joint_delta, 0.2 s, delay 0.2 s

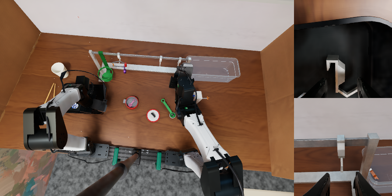R joints 19 74 40 15 16 6, 404 -176 240, 95 0 -30, 0 -100 0, 25. L joints 8 91 44 -45 0 101, 230 285 32, 0 0 -100, -100 6 0, 31. Camera 17 -44 871, 34 2 -94, 10 -100 1

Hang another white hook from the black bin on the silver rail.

R500500500500500500501 L503519475547501511499
